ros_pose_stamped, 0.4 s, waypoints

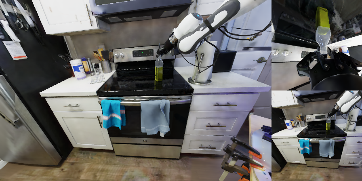R 764 -180 218, 76 -18 -63, 23 97 0, 36. Camera 302 570 343, 64 -62 -45, -72 -69 -8
pose: {position: {x: 0.7637, y: -0.1798, z: 0.2180}, orientation: {x: 0.106, y: 0.896, z: -0.049, w: 0.428}}
gripper: {position: 0.0365}

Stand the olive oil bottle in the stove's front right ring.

pose: {position: {x: 0.7633, y: -0.1797, z: 0.2180}, orientation: {x: 0.106, y: 0.896, z: -0.049, w: 0.428}}
gripper: {position: 0.0749}
